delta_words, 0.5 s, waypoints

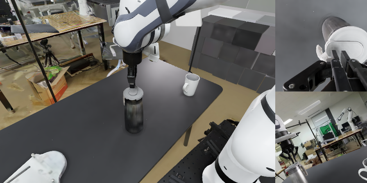R -22 428 573, -2 100 -1, -9 -1 -100, 13. Camera 687, 0 63 77, 100 0 0

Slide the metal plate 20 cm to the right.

R left 178 up 7 near 96 cw 11 tipright 1 open 27
